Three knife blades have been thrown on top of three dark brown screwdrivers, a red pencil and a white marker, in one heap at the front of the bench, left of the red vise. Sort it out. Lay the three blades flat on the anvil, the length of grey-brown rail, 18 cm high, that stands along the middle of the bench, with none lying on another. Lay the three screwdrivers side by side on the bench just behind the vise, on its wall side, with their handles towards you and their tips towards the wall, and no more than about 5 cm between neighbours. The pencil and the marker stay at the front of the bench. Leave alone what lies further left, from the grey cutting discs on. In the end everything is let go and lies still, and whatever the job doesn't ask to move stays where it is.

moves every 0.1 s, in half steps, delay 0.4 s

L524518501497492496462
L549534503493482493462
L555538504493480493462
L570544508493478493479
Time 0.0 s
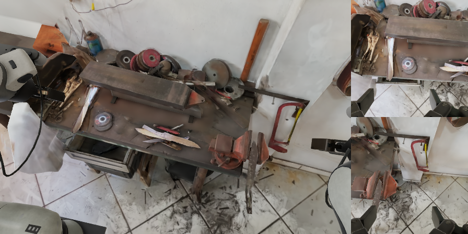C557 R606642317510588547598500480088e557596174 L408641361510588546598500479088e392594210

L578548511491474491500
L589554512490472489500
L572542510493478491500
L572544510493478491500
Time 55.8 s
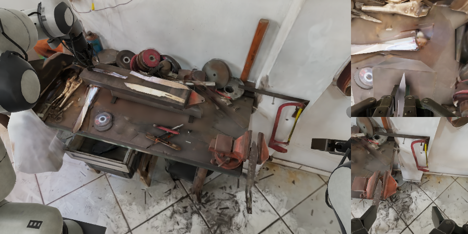C557 R606642317510588547598500480088e557596174 L408691439513599496526500597014e403589327

R434538560504524512460 L500490498500500500506
R427542567504528514466 L500484498
R443536553504522512480 L500486500
R441536553504522512500 L499472496
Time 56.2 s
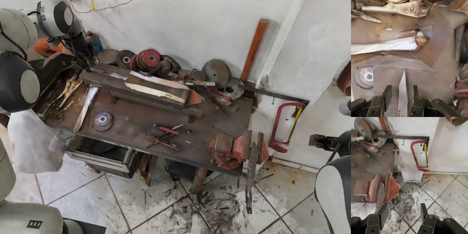C557 R602643320512588547597501474051e557595175 L408690439513599496526500597040e403589327

R439536555506524513500 L497456494
R430538562506528515500 L495442493
R445532550506520511500 L495452497
R443534553504522512500 L490448485
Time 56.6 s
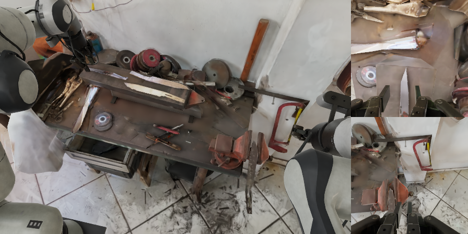C557 R593647327513588546593506463013e556590180 L409688439513599496526500597044e403588326

R439532557506524513500 L486448474
R430534564506528515500 L481442462
R445526554504520512500 L483456466
R445528556504522512500 L477464453
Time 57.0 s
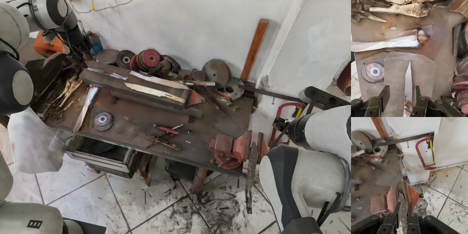C557 R585651334515587547587510453013e555586185 L408680437514599496526500596044e403585323

R446526562504526514500 L473472439
R439530569506530515500 L469476426
R454524557504522512500 L471482439
R452528559504522514500 L471484441
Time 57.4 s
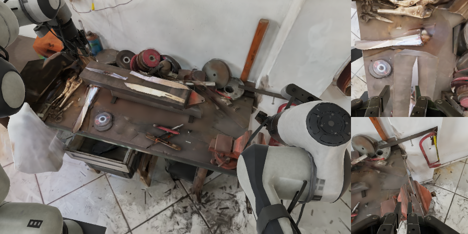C557 R574656341516587547581516443013e553581192 L407671432515599496526500597044e402581317

R448528564506526515500 L470486446
R439530569508530515500 L468488446
R452526557506522513500 L472492460501502506500
R447528556506522513500 L477496477503502506500
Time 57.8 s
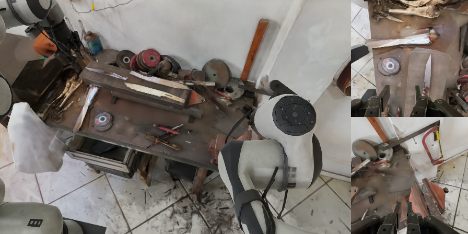C557 R566660348518586547573521435013e550578201 L405667423516599496525500597044e401576309

R446528558506524515500 L481502493503502506500
R436530564506528515500 L482506503503502506500
R451526551506522511500 L483506508503502506500
R446528546506522511500 L483506510503500508500
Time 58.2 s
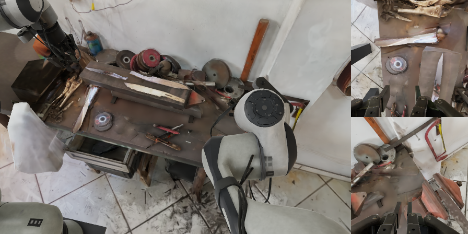C557 R557664355519586548564526428013e546575210 L403664416516599495526500597044e401573303

R443530540508524511500 L483504510503500508500
R431536538508528513500 L489504508
R448528532507520509500 L497504505
R447530522507522509500 L501502504
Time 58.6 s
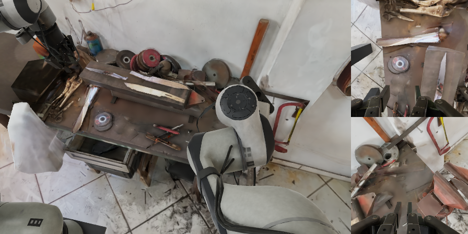C557 R548668361520586547553531421013e542575218 L402664415516599496526500597044e401572301

R445532514507524509500 L503502504
R432538508510526511500
R449528507507520507500
R448528501509522507500
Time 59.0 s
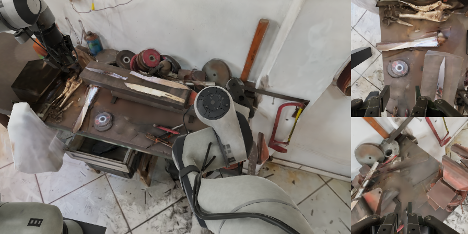C557 R537673364521586547542536417013e538576223 L400665416513599497527500596044e401572301

R449526499509524507500
R441532496511528508500
R459522498511524505500
R459524498512526502500
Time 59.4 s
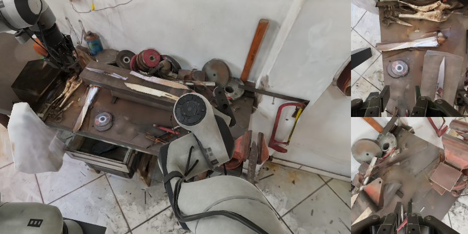C557 R526679363521586547531540414013e534577225 L401665416513599497527500596044e401572301

R460524500514528502500
R449528497514532502500
R468520501514528498500
R468524503514528498500
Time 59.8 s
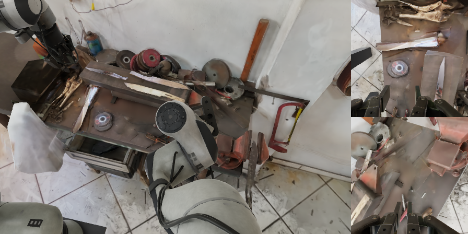C557 R516684361519587546521542412013e531579226 L401665416513599497526500597044e401572301

R464528503514530498500
R452536503514534502500
R467528507514528498500
R469536512514528498500
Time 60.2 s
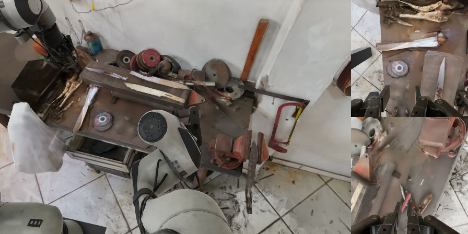C557 R506689358520586546509545411013e525583225 L401665416513599497526500597044e401572301

R470546516516530500500
R460558518516532502500
R475546520514526498500
R479554525514526498500
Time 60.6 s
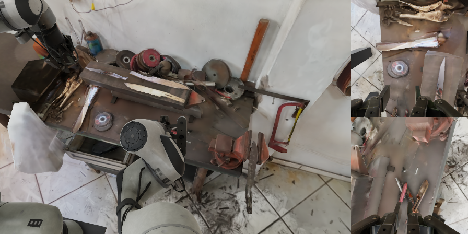C557 R497694355522586546496548412013e518589223 L401665416513599497526500597044e401572301

R482558529516528500500
R482562531514528502500
R484560533514526502500
R491552534514522500500
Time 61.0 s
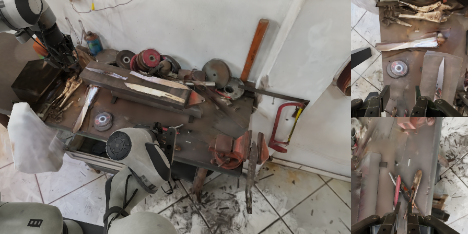C557 R489702354524585547485551415013e511597223 L401665416513599497526500597044e401573301

R497544533512520500500
R500536530512516498500
R502528528510514499500e465574495
R502524526510512499500e469570492
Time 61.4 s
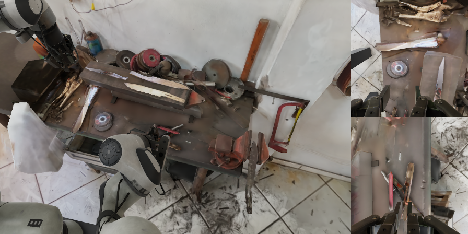C557 R484711355526585547474553419013e505605224 L401665416513599497526500597044e401573302

R504520526510512499500
R504518526510510499500
R506520525508510499500
R506518525508510499500
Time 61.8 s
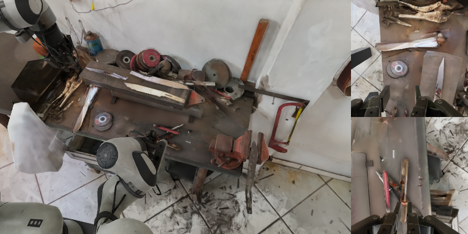C557 R482716356527584547468554422013e501611224 L401665416513599497526500597044e401573302

R508512525508510499500e479554495
R509506523506508497500e481550493
R511502523508506497500
R514498524507504495500
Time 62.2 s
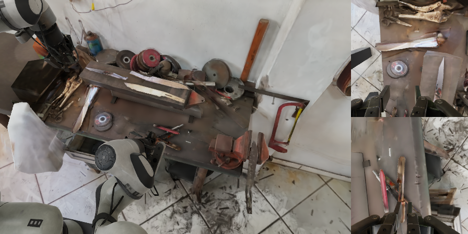C557 R481719356528583548466555424013e499616224 L401665416513599497526500597044e401573302

R516494524507502495500
R515492522507502495500
R515492520505502495500
R510496515505500495500
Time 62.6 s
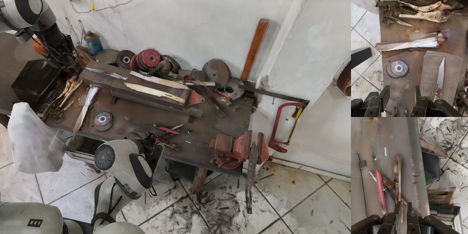C557 R480721356528584547463554425013e498618224 L401665416513599497526500597044e401573302

R507498507
hold
hold
R501498494
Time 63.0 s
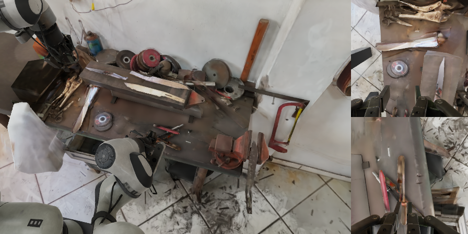C557 R482720359530582548462557427013e497621224 L401665416513599497526500597044e401573302

R501498496
R503498495
R503500495
R503500495
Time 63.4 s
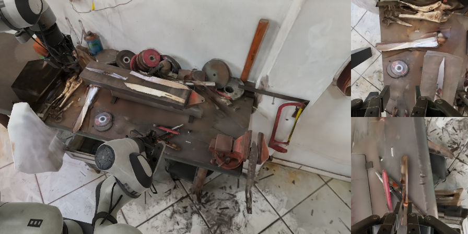C557 R482721360531581550464558427013e497623223 L401665416513599497526500597044e401573302

R503502495
R503502495
R503500495
R503500495
R501500496
R499500496
R497500496
R497500496
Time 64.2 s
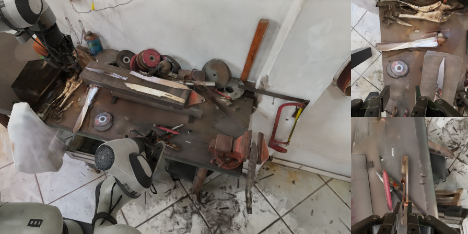C557 R482720360531581550464559427013e497623223 L401665416513599497526500597044e401573302

R497500496
R508524511
R515542522
R518546526498500500500
R517550536
R514548540
R506544540e485542534
R499542538e486544530
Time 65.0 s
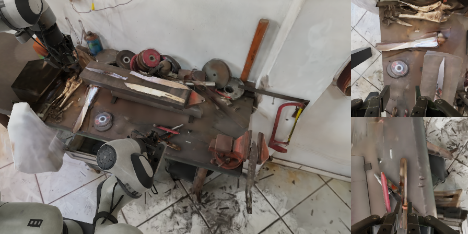C557 R484724360531582548463557427013e496624224 L401665416513599497526500597044e401573302

R495536539
R494534541506498497500
R496534541508498497500
R496534543508498497500
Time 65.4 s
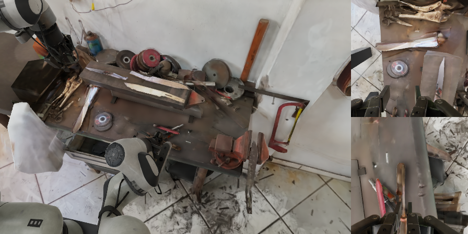C557 R488729362531583546462555426013e496624228 L401665416513599497526500597044e401573302

R496532543507496495500
R498532543507496495500
R495526539508496497500
R493522535508498497500
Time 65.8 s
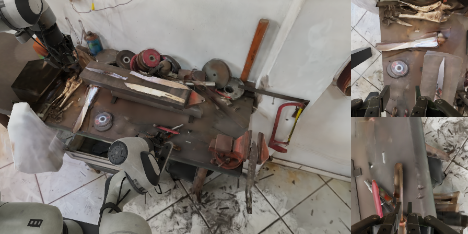C557 R489731363530584545462554425013e495625230 L401665416513599497526500597044e401573302

R493520533508498497500
R490518532508498497500
R490518530508498497500
R490518530508498497500
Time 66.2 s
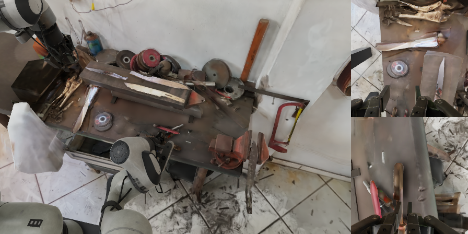C557 R490733364531584545462554425013e495627232 L401665416513599497526500597044e401573302

R494516529508498497500
R499514522506500497500
R502508514
R501502506
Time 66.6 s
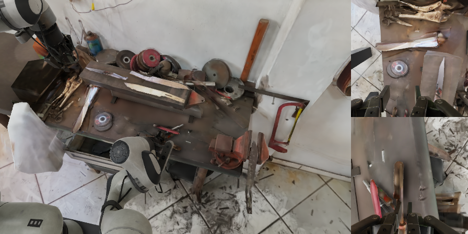C557 R488734365530583546463555425013e494628232 L401665416513599497526500597044e401573302

hold
R501496494
R501496492
R501496492
